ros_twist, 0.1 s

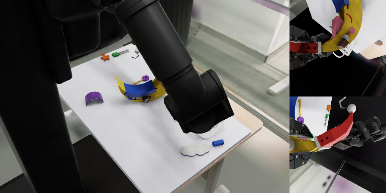R 346 -17 184, 46 87 -15, 85 -38 38, 34. L 322 38 235, -2 -94 -33, 63 -28 73, 25. Camera -320 -720 898, 45 58 -68, 79 -61 0

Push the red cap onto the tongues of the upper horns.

right_twist: {linear: {x: 0.003, y: -0.003, z: -0.002}, angular: {x: 0.00, y: 0.00, z: 0.00}}
right_gripper: {position: 0.000}
left_twist: {linear: {x: 0.021, y: -0.010, z: -0.022}, angular: {x: 0.00, y: 0.10, z: -0.02}}
left_gripper: {position: 0.000}
